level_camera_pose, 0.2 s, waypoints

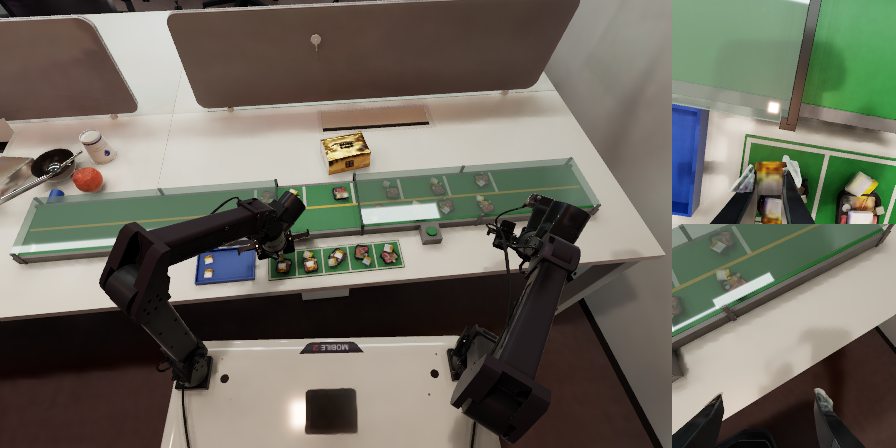R 422 699 404, 27 77 58, 91 0 -41, 57. L -146 822 446, -7 96 27, 96 0 26, 19. Camera 866, 1 84 54, 100 -1 0
R605675351527577558591500459057 L463706361493596527596500526019

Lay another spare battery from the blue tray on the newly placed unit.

R605675351526577558591500459058 L472704362492596528596500528000
